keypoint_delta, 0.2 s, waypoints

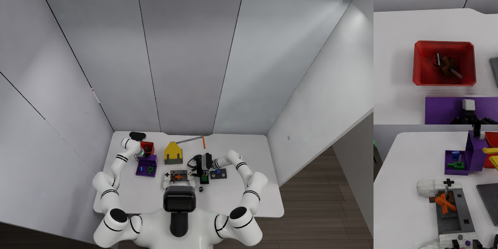R 63 1254 496, -66 75 3, 4 -1 100, 25. L -256 1223 589, 7 96 25, 99 -4 -12, 0. Camera 1337, 1 82 57, 100 -1 0

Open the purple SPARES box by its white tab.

R501501500497498495498498504 L502489484500500500500500500
